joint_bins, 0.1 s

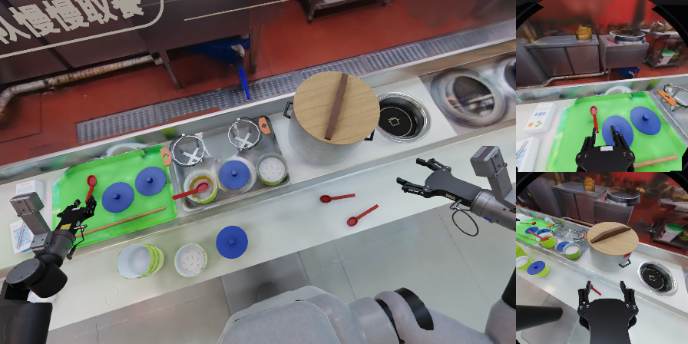R joints -64 46 106 -122 47 59 71, 262 -433 264, 76 30 -57, 38 -92 3, 70. L joints -39 95 50 -102 -92 24 2, 513 461 109, 81 -7 -59, -10 -99 -2, 36. Camera 187 4 845, 32 -11 -94, -31 -95 0

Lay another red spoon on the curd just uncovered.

128 128 128 128 128 128 128 255 137 129 126 126 125 116 136 130
